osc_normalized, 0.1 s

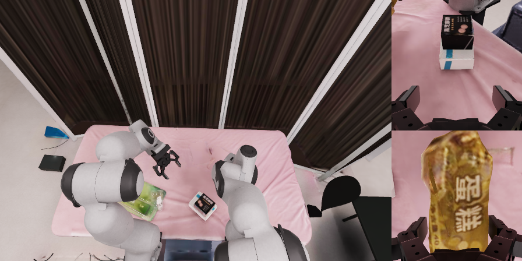R 306 -213 145, -1 0 -100, 80 -61 0, 70. L 329 121 173, -46 -59 -67, -79 61 0, 85. Camera -131 -12 1232, 57 2 -82, 5 -100 1

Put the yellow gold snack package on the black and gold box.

[-0.042, 0.082, 0.002, 0.000, 0.000, 0.000, -0.65, 0.000, 0.000, 0.000, 0.000, 0.000, 0.000, -1.00]
